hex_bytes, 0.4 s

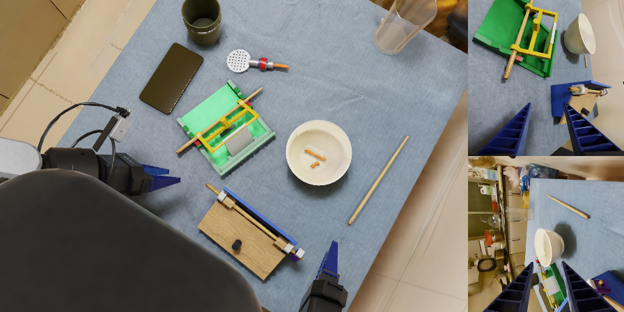R 171 743 -45, 39 47 79, -8 87 -48, 42. L -127 818 101, 81 57 11, 56 -72 -41, 49. Camera 904, 0 99 17, 100 0 0

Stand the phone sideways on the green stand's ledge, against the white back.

800800800800800800971A8972B821AA0979928000
